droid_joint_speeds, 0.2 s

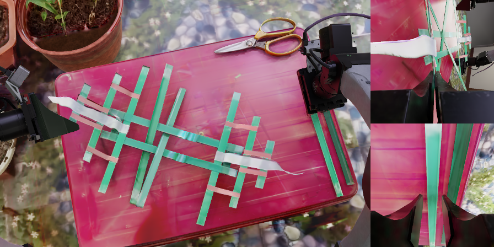R joints 2 114 76 -42 -2 -9, 364 -297 22, 17 4 -98, 20 -98 0, 28. L joints 19 102 50 -23 73 5, 309 244 99, 38 -88 -29, -22 -39 90, 2. Camera 31 8 1036, 28 0 -96, -1 -100 0

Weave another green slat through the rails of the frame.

[0.00, 0.00, -0.01, 0.01, 0.00, 0.00, 0.68, 0.00, 0.00, 0.00, 0.00, 0.00, 0.00, 1.00]
